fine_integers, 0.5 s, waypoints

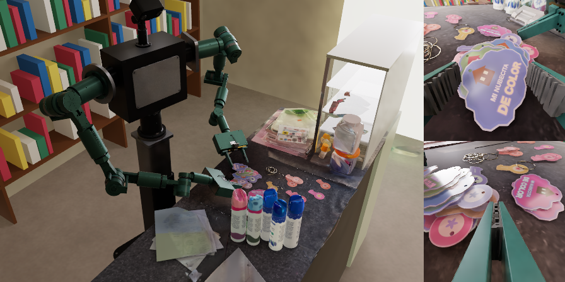R 419 144 28, 26 82 -51, 95 -30 0, 0. L 311 257 43, 83 -32 -45, -33 -94 7, 73. Base. Camera 1413 -943 1281, -60 56 -56, 68 73 0
41896,14356,2757,-18723,-13669,-10620,0,31100,25660,4278,24634,-3590,14963,7343,0,0,0

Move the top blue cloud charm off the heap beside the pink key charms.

42121,14051,2530,-18763,-13682,-10611,0,29105,26492,4252,24634,-3590,14963,6958,-15,4,5
